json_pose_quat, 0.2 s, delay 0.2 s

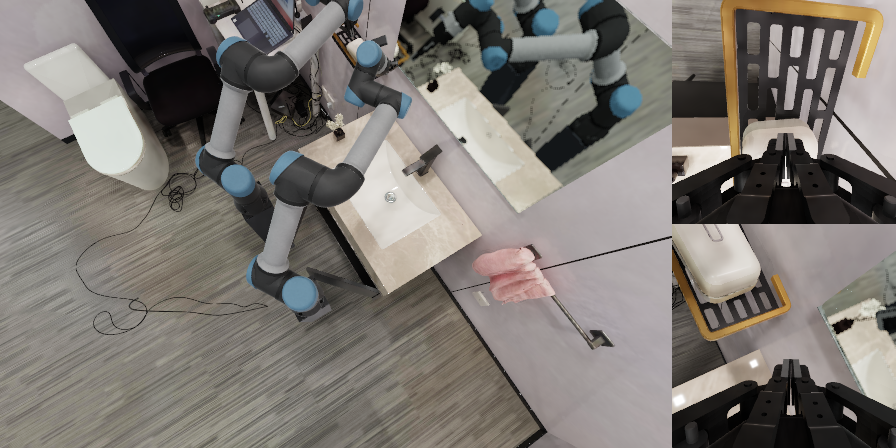R 715 325 846, 54 27 -80, 80 -45 39, 1. L 722 594 820, 18 -23 -96, 98 8 16, 1. Camera 62 -388 1848, 15 25 -96, 86 -51 0
{"right": {"position": [0.715, 0.325, 0.846], "rotation": [0.040, 0.791, 0.522, 0.317], "gripper": 0.001}, "left": {"position": [0.722, 0.594, 0.820], "rotation": [0.146, 0.676, 0.722, -0.024], "gripper": 0.001}}

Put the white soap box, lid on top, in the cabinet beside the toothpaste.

{"right": {"position": [0.733, 0.420, 0.812], "rotation": [0.074, 0.708, 0.610, 0.347], "gripper": 0.000}, "left": {"rotation": [0.146, 0.677, 0.721, -0.024], "gripper": 0.000}}
